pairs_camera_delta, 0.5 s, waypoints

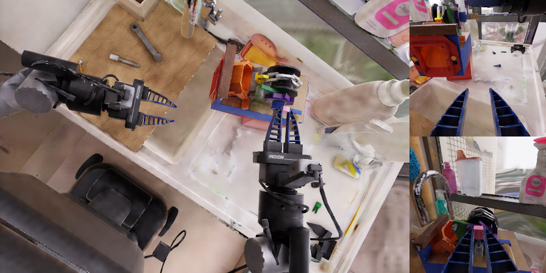R 170 -49 492, 8 -99 9, 98 10 15, 15. L -89 -59 582, 93 20 30, -17 98 -11, 33. Camera 743, 15 -8 -98

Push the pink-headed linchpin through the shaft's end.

R: position x=-2 y=+1 z=+16 rotation rx=-1.0 ry=-0.4 rz=-0.1 grip=-15 | L: position x=+0 y=+0 z=+0 grip=-1
